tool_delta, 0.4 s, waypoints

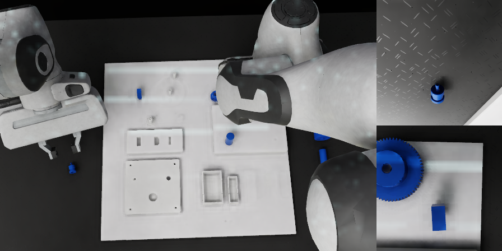R 159 931 403, 0 100 -1, 100 0 6, 45. L -244 946 275, 19 71 -68, 96 0 27, 31. Camera 1006, 0 95 33, 100 0 0

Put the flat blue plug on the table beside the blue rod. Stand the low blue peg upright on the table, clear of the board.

R517499524500501495485 L514498531500500500499
